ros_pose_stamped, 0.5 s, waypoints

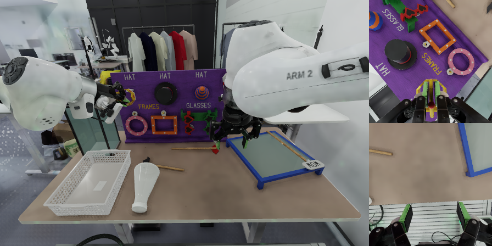R 356 -152 230, 18 0 -98, 0 -100 0, 76. L 552 241 320, 77 -34 -54, -22 64 -73, 9. Camera -74 -17 558, 88 2 -48, 1 -100 -4
right_pose: {position: {x: 0.3556, y: -0.1523, z: 0.2303}, orientation: {x: 0.996, y: 0.001, z: 0.089, w: 0.002}}
right_gripper: {position: 0.0758}
left_pose: {position: {x: 0.5524, y: 0.2411, z: 0.3195}, orientation: {x: -0.271, y: 0.833, z: -0.323, w: 0.357}}
left_gripper: {position: 0.0093}

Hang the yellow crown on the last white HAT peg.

right_pose: {position: {x: 0.3567, y: -0.1466, z: 0.2319}, orientation: {x: 0.996, y: 0.000, z: 0.089, w: 0.000}}
right_gripper: {position: 0.0763}
left_pose: {position: {x: 0.5562, y: 0.2530, z: 0.3231}, orientation: {x: -0.231, y: 0.842, z: -0.317, w: 0.371}}
left_gripper: {position: 0.0001}
